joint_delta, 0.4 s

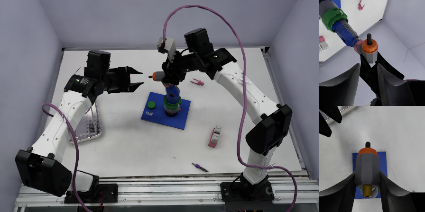R joints 31 106 110 -45 -32 -27, 376 14 272, 26 78 -57, 95 -31 1, 38. L joints -18 79 78 -42 17 -108, 349 113 291, 57 -50 -65, 78 7 63, 31. Camera -155 47 969, 50 -1 -87, -1 -100 1

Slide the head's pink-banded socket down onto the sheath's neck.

R499498485505501496462 L500500500500500500501
